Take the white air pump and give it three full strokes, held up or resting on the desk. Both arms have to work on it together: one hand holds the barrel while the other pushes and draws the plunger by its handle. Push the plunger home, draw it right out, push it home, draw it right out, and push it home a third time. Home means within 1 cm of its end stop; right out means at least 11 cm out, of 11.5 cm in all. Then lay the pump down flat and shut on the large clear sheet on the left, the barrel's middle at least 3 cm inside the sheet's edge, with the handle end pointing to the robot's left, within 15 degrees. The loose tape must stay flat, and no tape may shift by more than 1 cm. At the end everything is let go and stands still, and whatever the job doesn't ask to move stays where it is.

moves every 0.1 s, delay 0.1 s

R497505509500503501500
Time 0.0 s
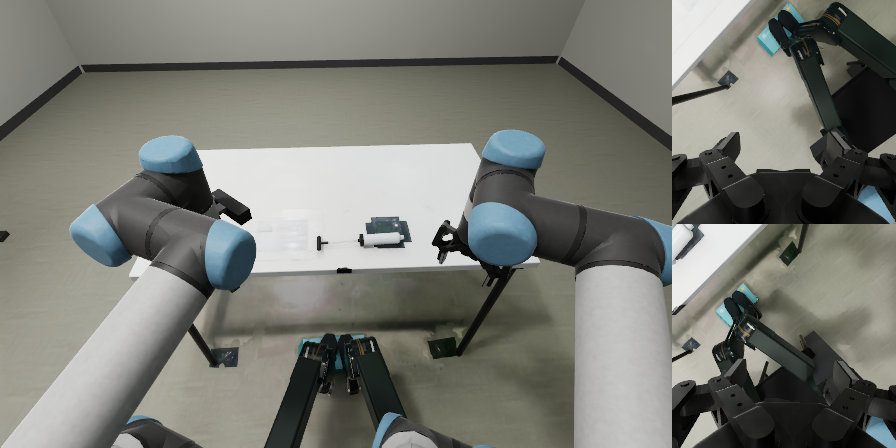C546 R564640351502600501578499437085 L441642350501600498577498436085

R494510519499506501500
R488519535499510503500
R484524545498513503500
R480530555498516504500
R479532560498518504500
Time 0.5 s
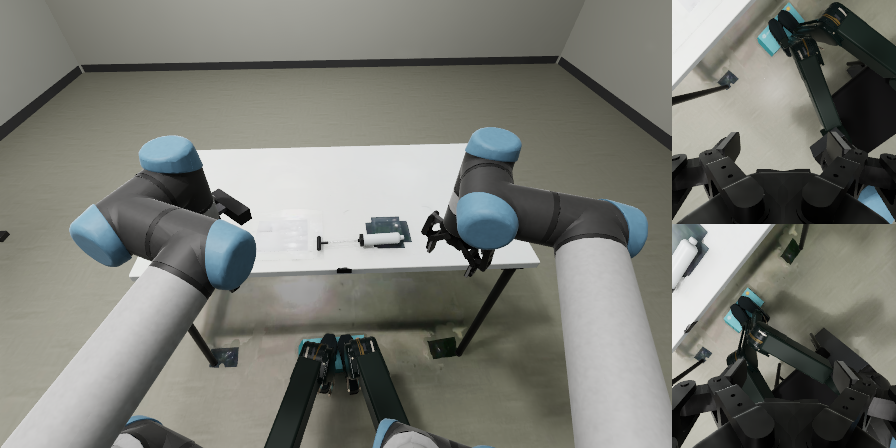C546 R559648367499600499566500425085 L441642350501600498577498436085

R478534563498519505500
R478534564498519505500
R478534563497519505500
R478534563497519505500
R477535563497519505500
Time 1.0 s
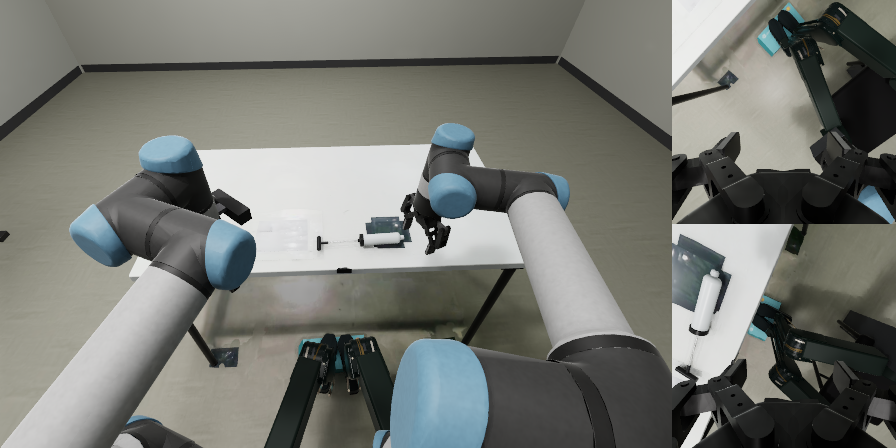C546 R549663396490599497540501409085 L441642350501600498577498436085

R477535563498519505500
R478538562498519505500
R479539560498519505500
R481540552498516504500
R483539545498513504500
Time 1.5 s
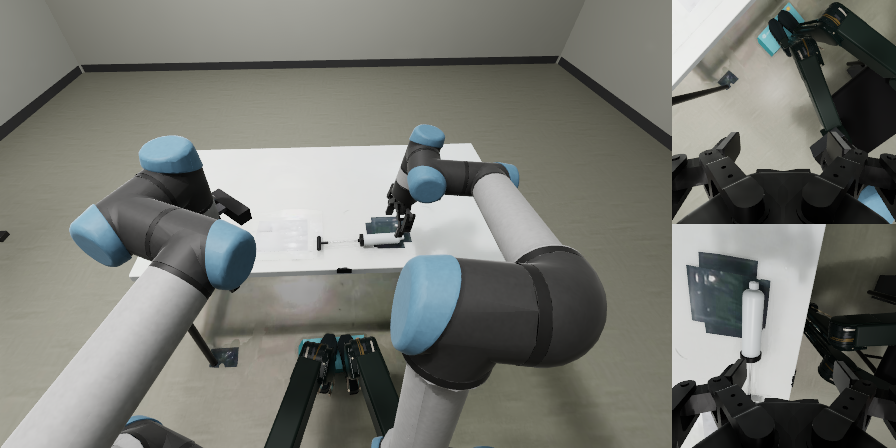C546 R539679424482598499511501401085 L441642350501600498577498436085

R487534533499507502500
R490530526499503501500
R494521515
R496517510
R497509504
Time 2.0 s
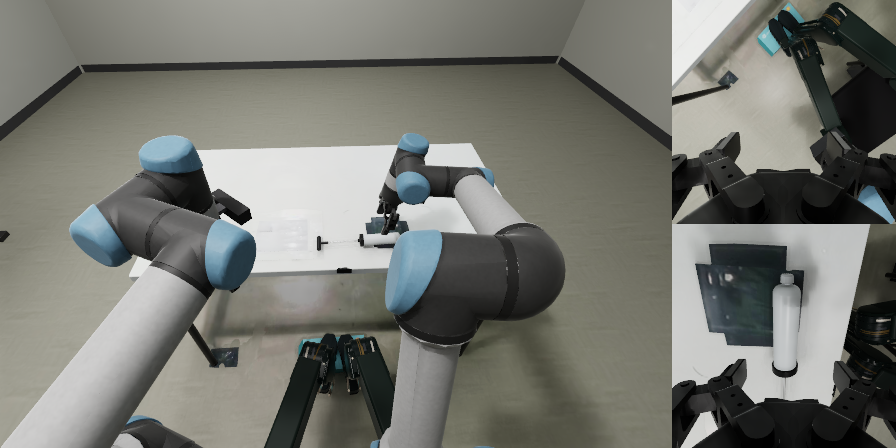C546 R536691436480598499505500400085 L441642350501600498577498436085

R498505501
R499502500
R499502499
R499502499
R499502499
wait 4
R502509500
R503517500
R505529501
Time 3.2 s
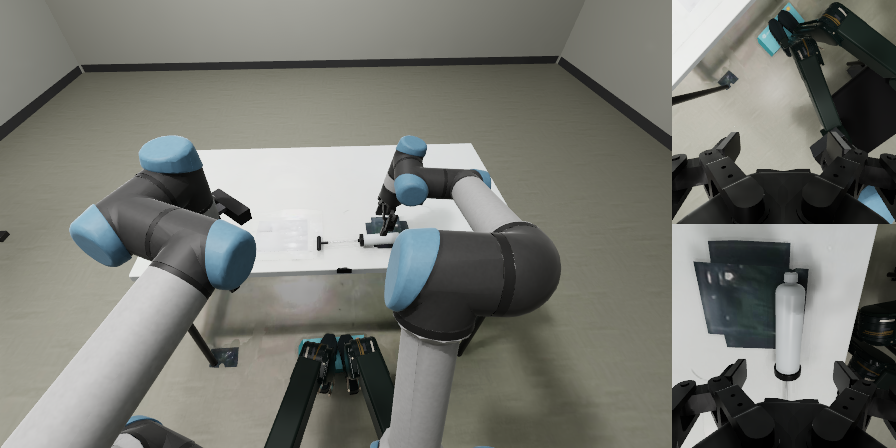C546 R536695436480598499505500400085 L441642350501600498577498436085

R506536501500502500500
R505535501
R504530501
R502520501
R502514500
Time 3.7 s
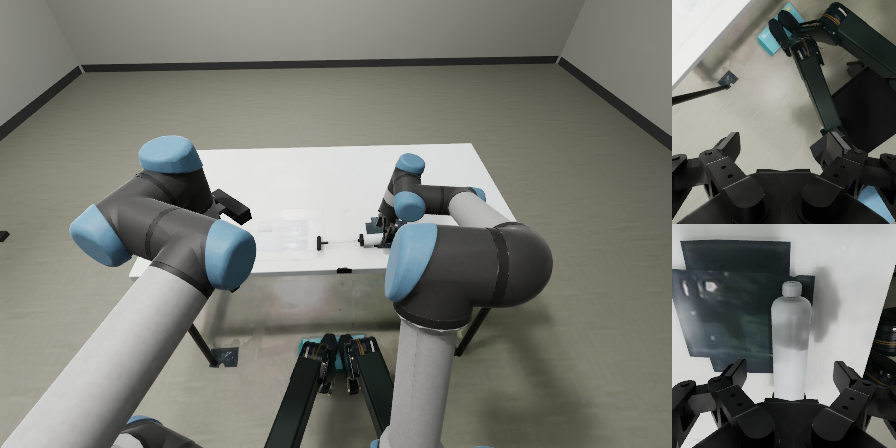C546 R537709437480598499504500400085 L441642350501600498577498436085

R502507500500500500460
R502504500500500500460
R502502500500500500460
R501501500500500500460
R501501500500500500460
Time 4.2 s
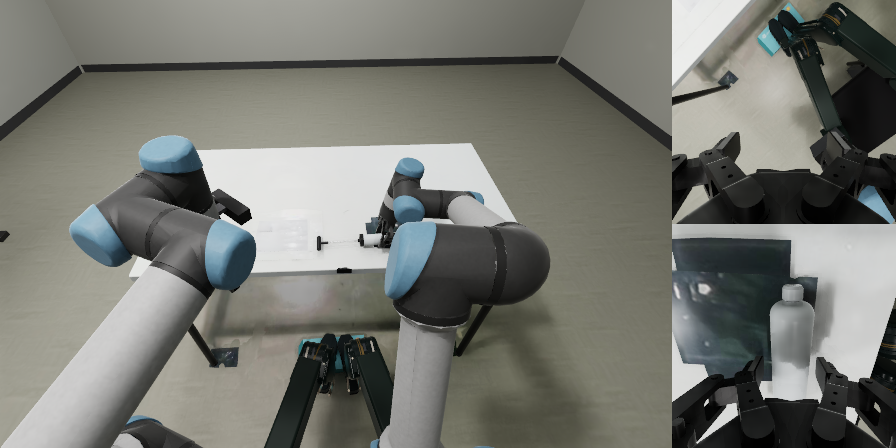C546 R537710437480598499504500400042 L441642350501600498577498436085

R501501500500500500460
R501501500500500500465
R501500500500500500465
R501489500500500500465 L496504509500502498500
R500479500 L492508518500504497500
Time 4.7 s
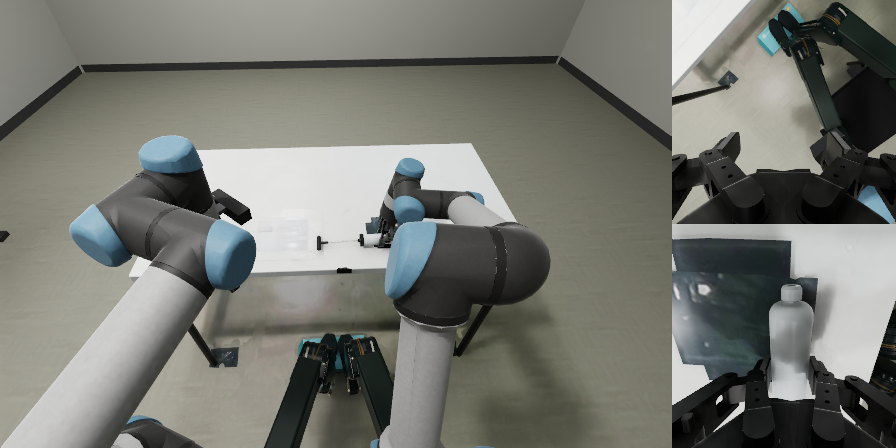C546 R537710437480598499504500400035 L440642351501600498576498435085

R487465501 L485516533501508494500
R474458503 L482519541501510492500
R450468504501500501490 L477524552502513490500
R435483506 L475527556501514489500
R424496506500501502490 L473529560502515489500
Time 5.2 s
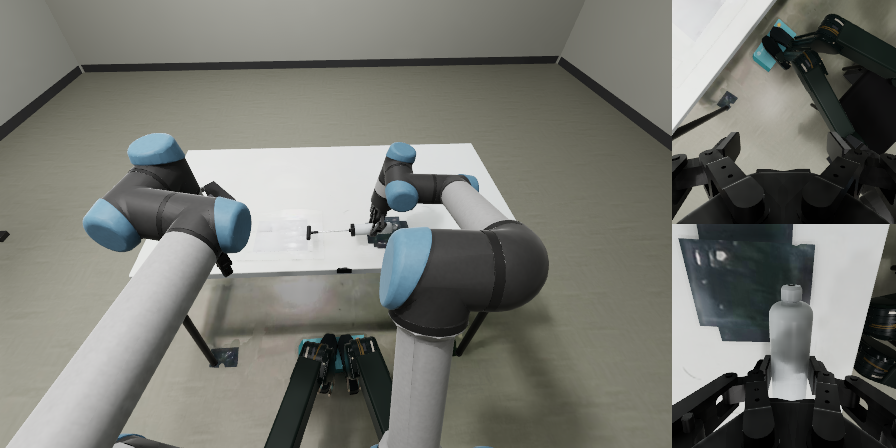C546 R522698437479598499504499400035 L432651370514599499563490423085

R425499506 L473528560502515489500
R424500505500501502490 L473527560502515489500
R424501506 L473527559501514488500
R424501506501501502490 L472528559501514488500
R424501506 L472528560502514489500
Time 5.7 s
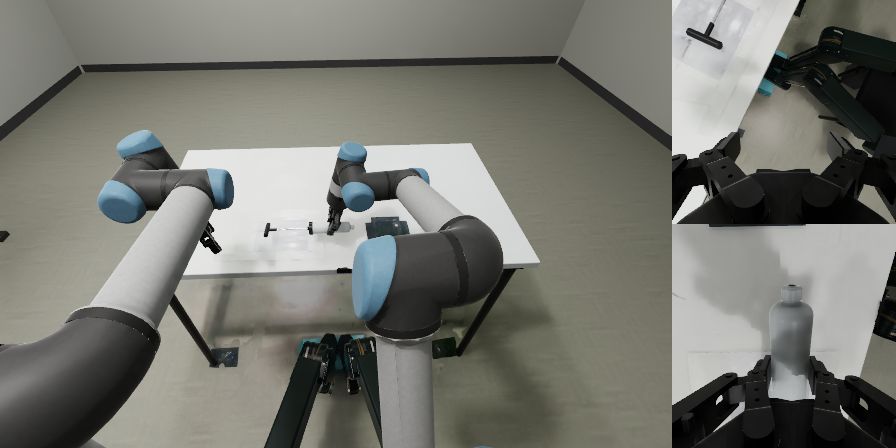C546 R488699440477597499502499400035 L420664397531595496541483410085

R431500505 L472528560502515489500
R437500505500500501490 L473529559502515489500
R451501503 L473529559501515488500
R459500502 L473529559501514489500
R472499501 L474526554501513490500
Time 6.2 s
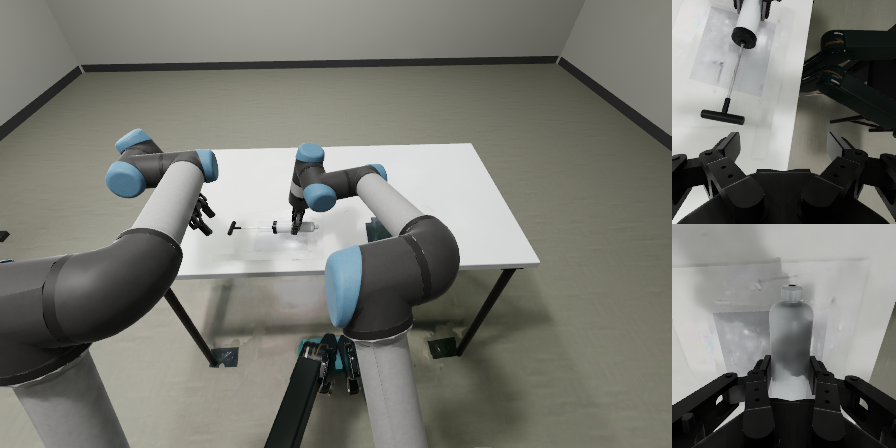C546 R463700442476597499501499400035 L407677425546588489515480403085

R479499501 L477525548501512491500
R489499500 L482520537501508493500
R494498500 L485517531501504496500
R498498499 L489511520
R498498500 L491509515
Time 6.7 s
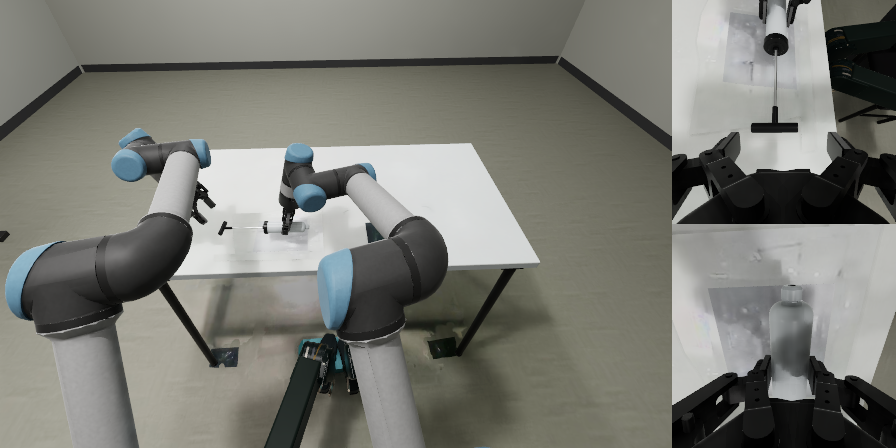C546 R458700442476597499501499400035 L400685442552584485502482402085

R498498500 L495505506
R498497500 L497503503
R499498499 L498502499
L498501500
L498502500
hold
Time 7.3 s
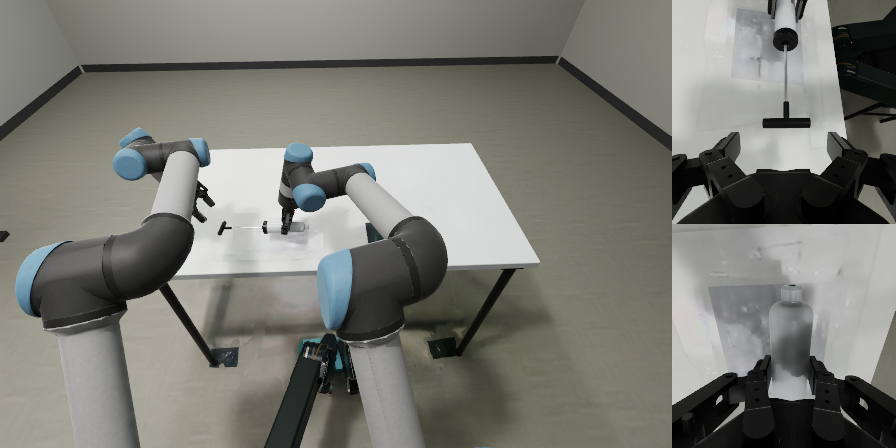C546 R458700442476597499502499400035 L399686444552584485502481402085

hold
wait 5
L504507497
L509513495499500499500
L516522493
L520526493
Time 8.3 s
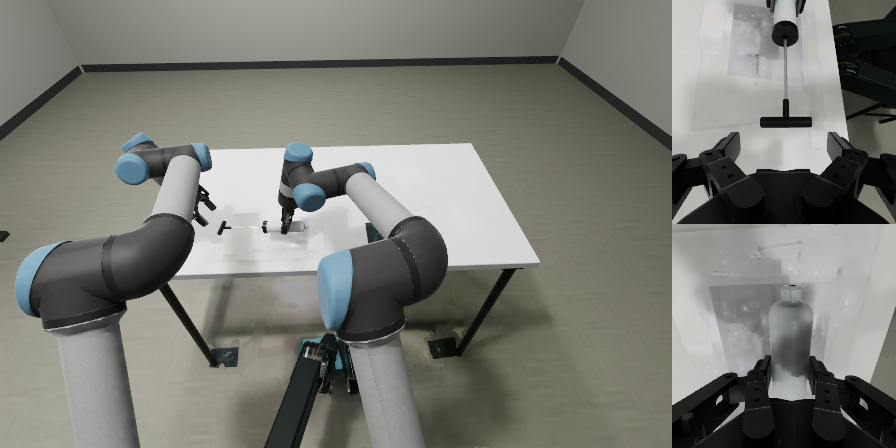C546 R457700442476597499502500400035 L400691442553583484502480402085

L520525493
L518519495
L513510497
L510505499
L506500500
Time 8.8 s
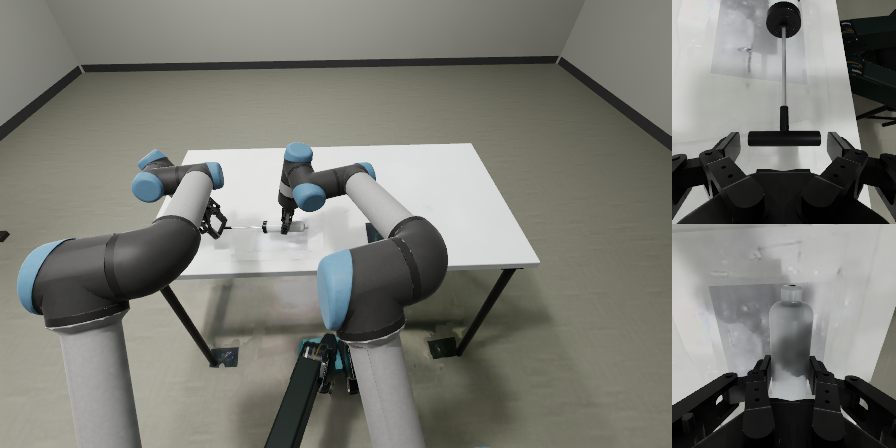C546 R457700442476597499502500400035 L406702440553583484502480402085

L506498500
L504496500
L504495500
L503495501500500500460
L504496501500500500460
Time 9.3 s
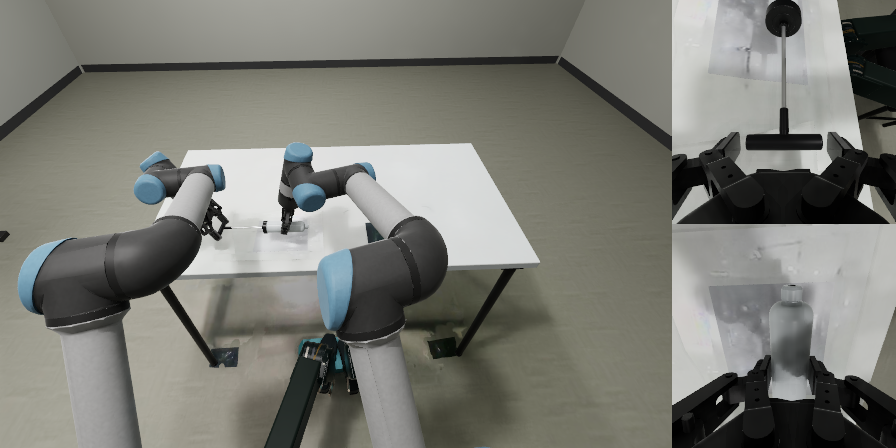C546 R457700442476597499502500400035 L407702439553583484502480402084

L504496501500500500460
L503498500501500500460
L502497500501500500460
L502497500501500500460
L501497501500500500460
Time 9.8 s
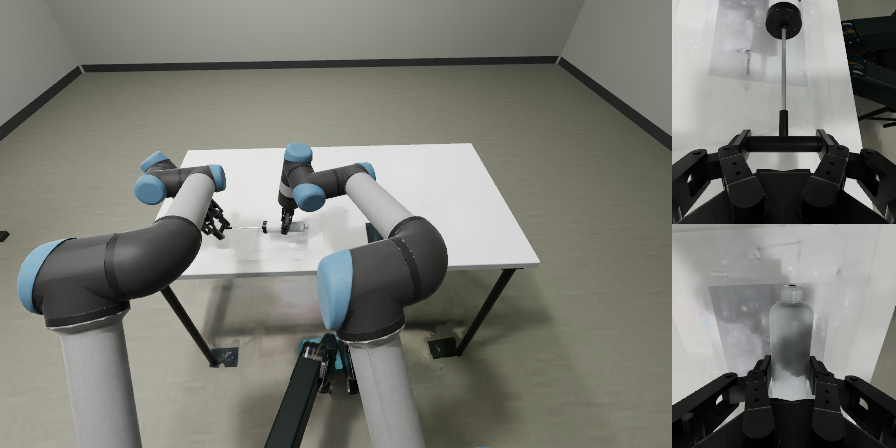C546 R457700442476597499502500400035 L408702439553583484502480402063

L501497501
L501497501
hold
hold
L512499500
L524499501
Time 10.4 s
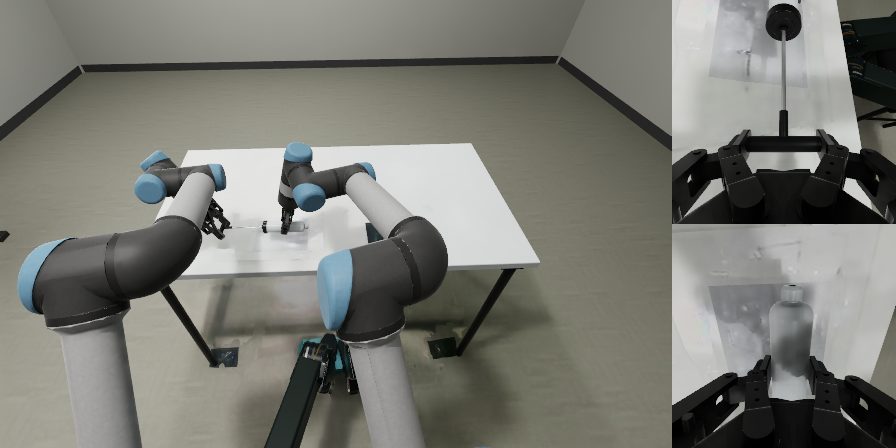C546 R457700442476597499502500400035 L409702440553583484502480402063

L544499501
L554499501
L552499501
L542499501
L522499501
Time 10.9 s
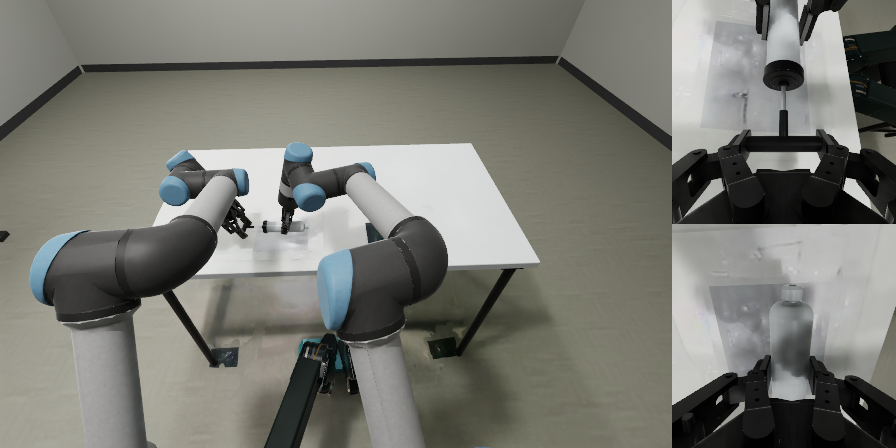C546 R458700442476597499502500400035 L429702440553583484502480402063

L510498500
L489499500
L477499500
L457499500
L445500499
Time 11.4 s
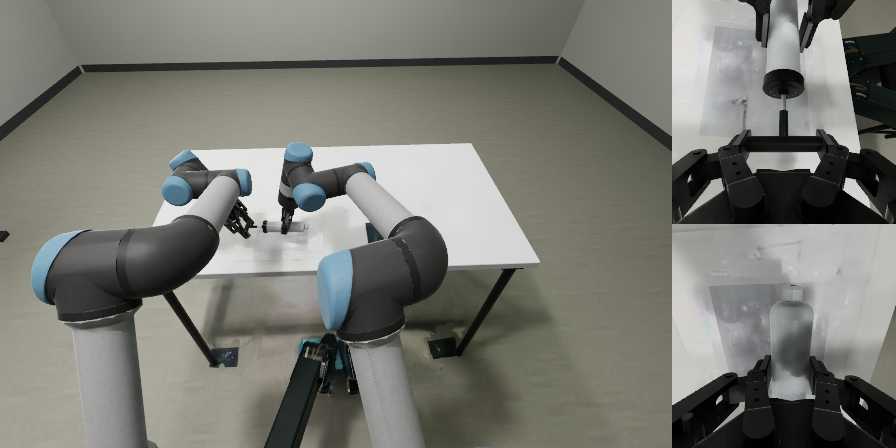C546 R457700442476597499502500400035 L425701440553583484502480402063

L441501499
L446502499
L462503499
L474504499
L488504500
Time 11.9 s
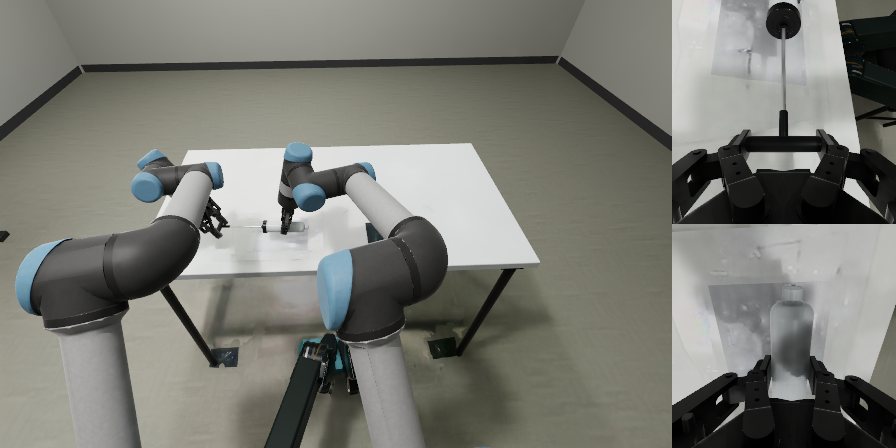C546 R457700442476597499502500400035 L405700440553583485502480402063

L493504500
L511504500
L525504500
L549503500
L563502501
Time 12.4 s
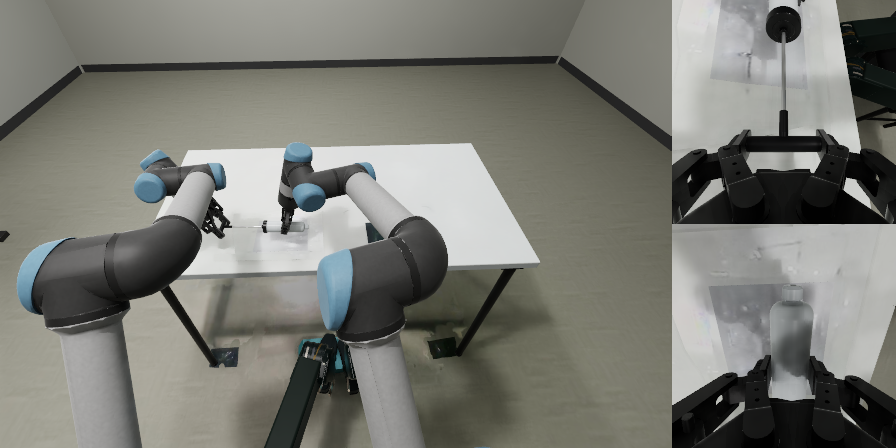C546 R458700442476597499502500400035 L412701440553583485502480402063

L562501501
L550501501
L526501500
L511500500
L489500499
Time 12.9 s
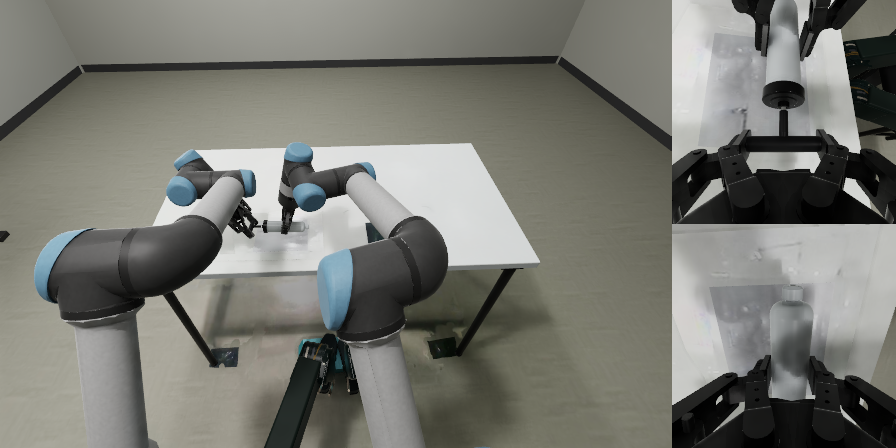C546 R458700442476597499502500400035 L432701440553583484502480402063

L477500499
L457500499
L444501499
L441502499
L445503499
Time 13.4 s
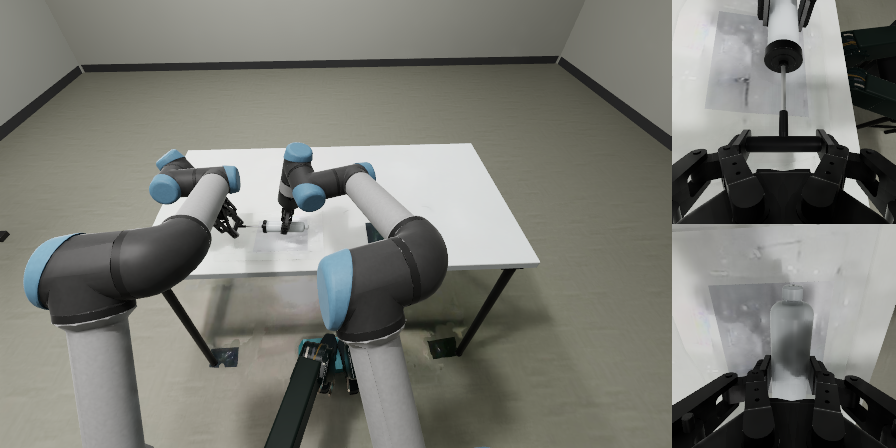C546 R457700442476597499502500400035 L414700440553583484502480402063

L462504499
L474504499
L488504499
L493505499
L511505500
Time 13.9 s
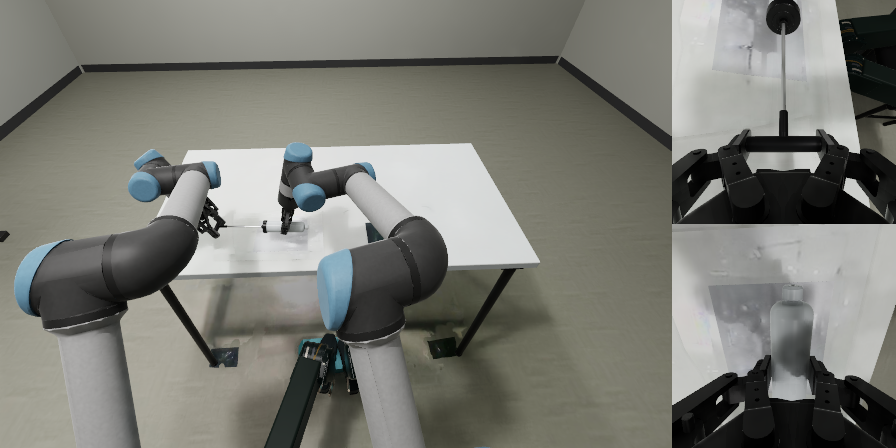C546 R457700442476597499502500400035 L404700440553583485502481402063

L525504500
L548503500
L560502500
L557502500
L545501500
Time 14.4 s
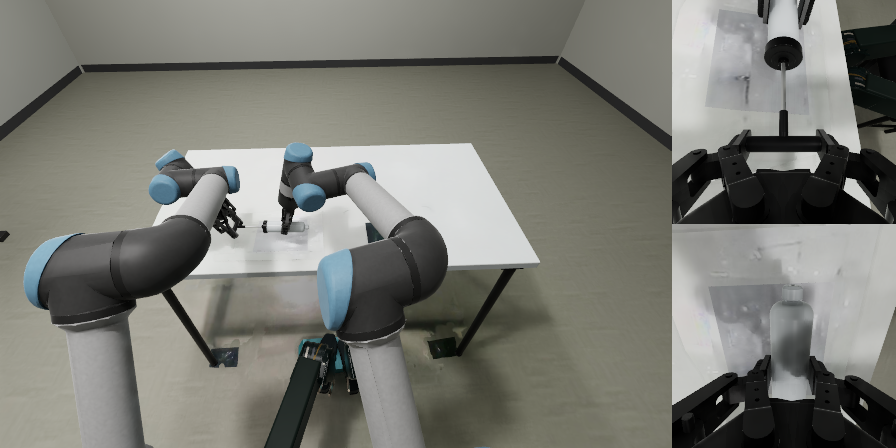C546 R458700442476597499502500400035 L424701440553583484502480402063

L527501500
L517500500
L506500500
L502500500
hold
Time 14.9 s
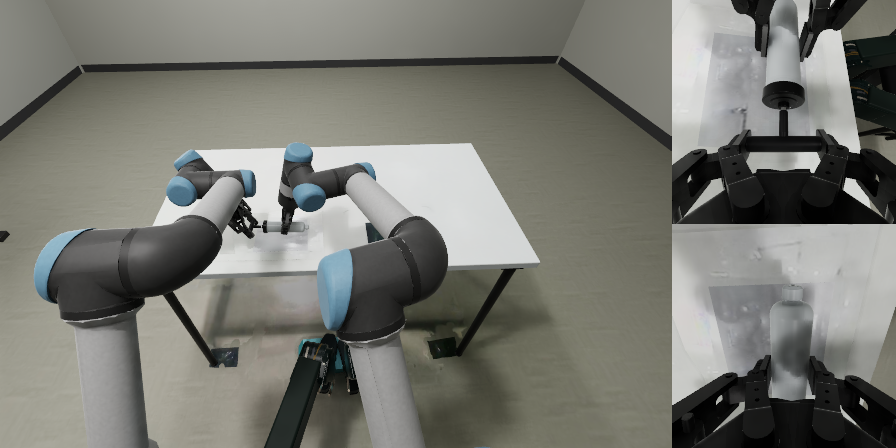C546 R458700442476597499502500400035 L432701440553583484502480402063

hold
L500499500500500499522
L500499500500500500522
R499503500 L498497501500500500522
R500506500 L495496501500500500517
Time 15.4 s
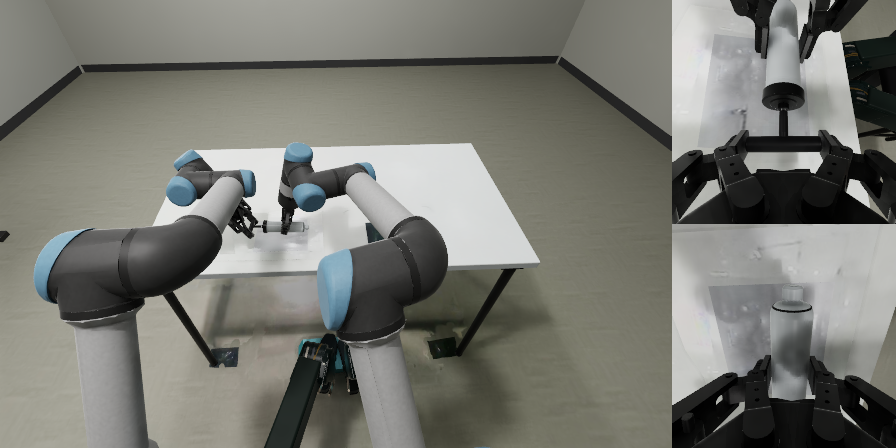C546 R457700442476597499502500400035 L432701440553583484502480402079

R500516500 L489489502500500500506
R500523500 L483484503
R500525500500500501490 L475474505
R500521500 L470469506
R500515499 L469470506
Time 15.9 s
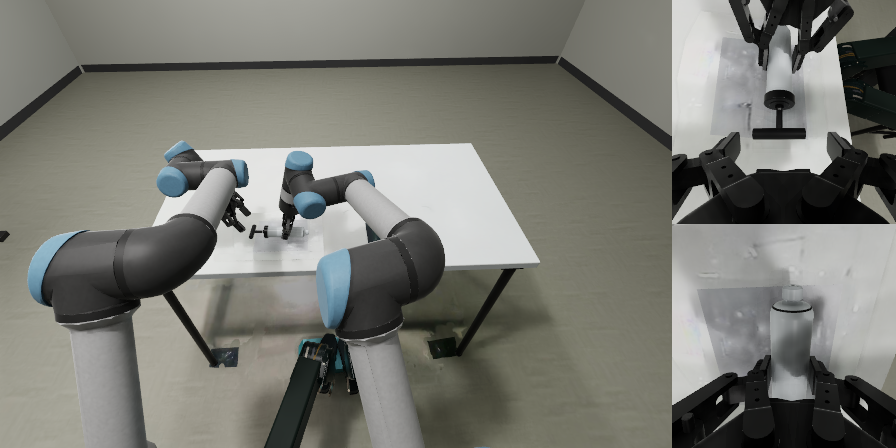C546 R457708442475597499502500400035 L424691442553583485502481402085

R501511500 L471475505
R501507500500500500540 L477481504
R501505500500500500540 L480486503
R501503500500500500540 L486492502
R501503500500500500540 L489496501
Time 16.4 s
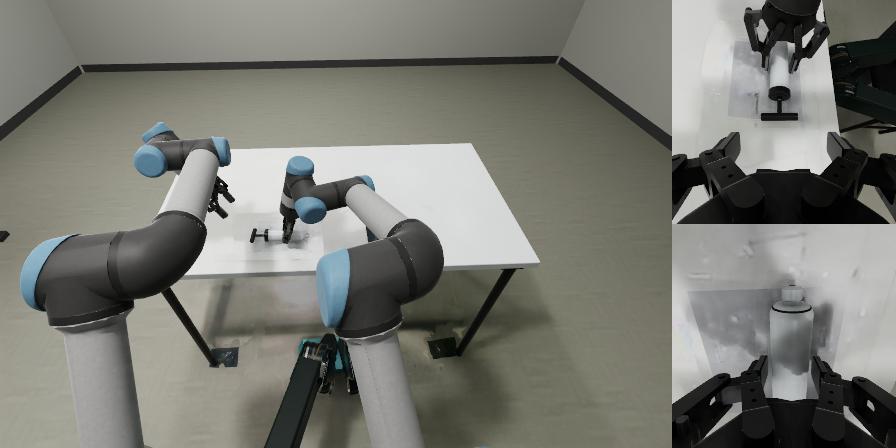C546 R457710442475597500502500400057 L415680444553583485502481402085

R501502500500500500528 L494501501
R501502500500500500516 L496504500
L497505500
L497505500
L497505500
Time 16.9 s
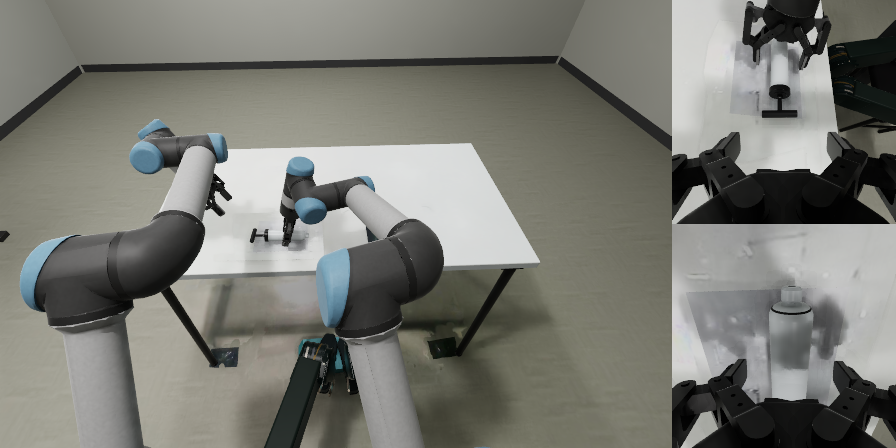C546 R457711442475597500502500400085 L414679444553583485502481402085

L497505500
L498503500
L499502500
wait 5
R503490500
R506479500
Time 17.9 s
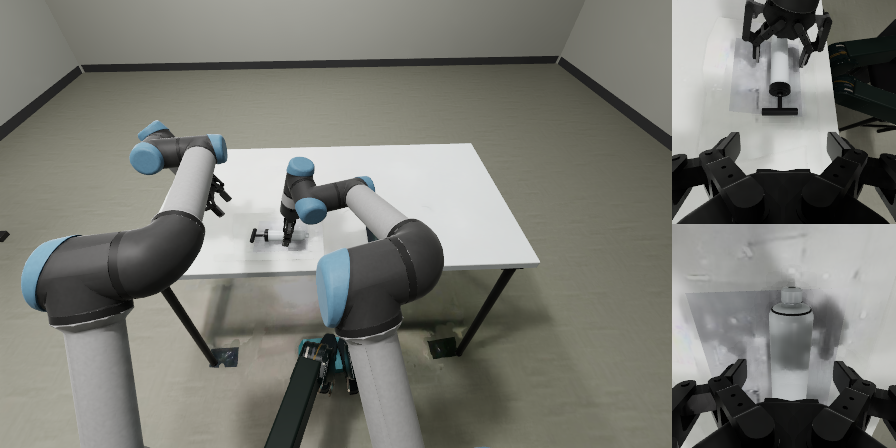C546 R458711442475597499502500400085 L413680444553583484502480402085

R510460500
R512447501
R512447501
R510454501
R506467501
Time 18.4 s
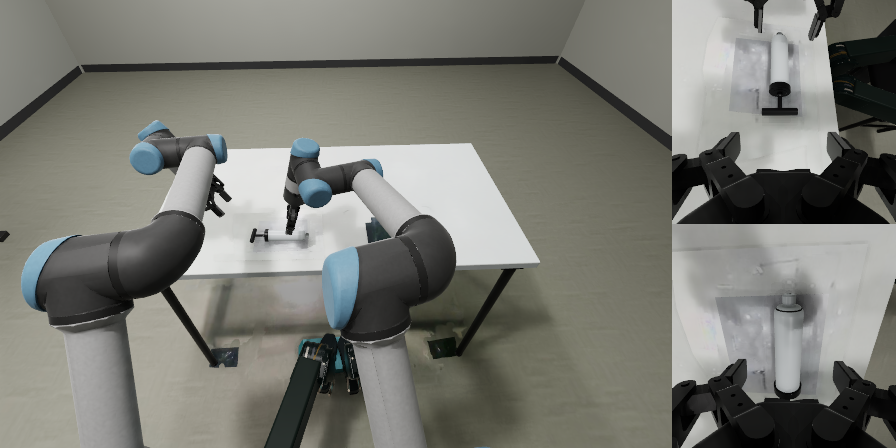C546 R463693442475597499502499400085 L413680444553583484502480402085

R504473501
R502484501
R501489501
R500492501
R499492501
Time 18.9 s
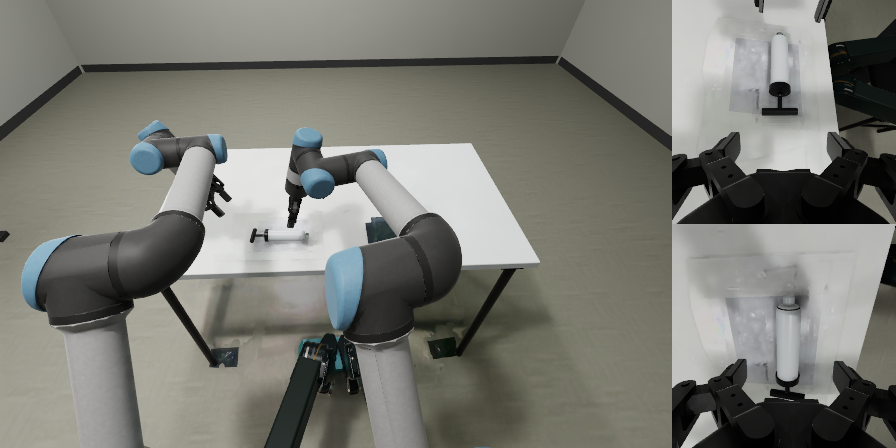C546 R464688442475597499502499400085 L413680444553583484502480402085

R500495500
R500497500
hold
hold
hold
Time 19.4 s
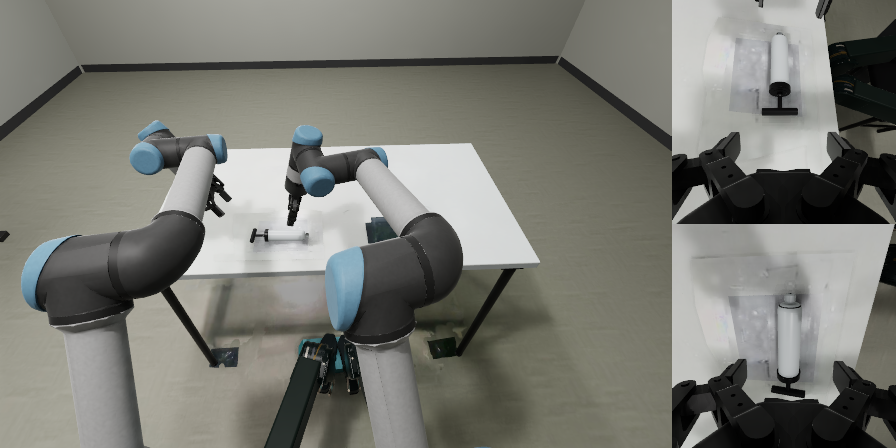C546 R464687442475597500502500400085 L413680444553583484502480402085

hold
hold
hold
hold
hold
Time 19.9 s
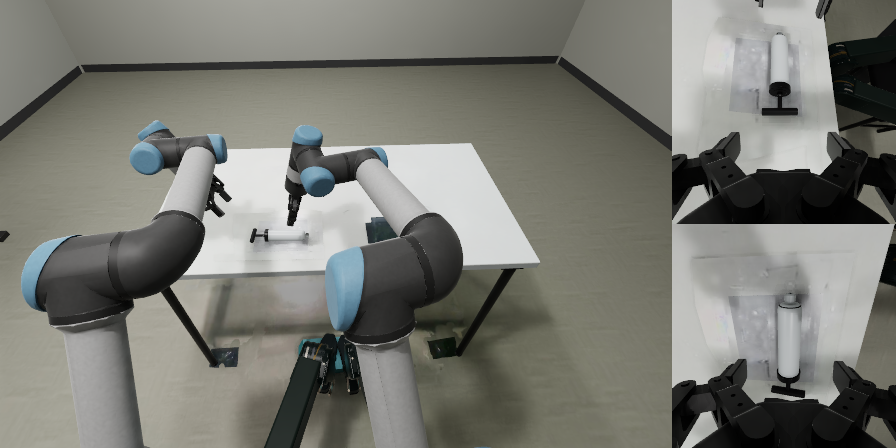C546 R464687442475597500502500400085 L413680444553583484502480402085

hold
hold
hold
hold
hold
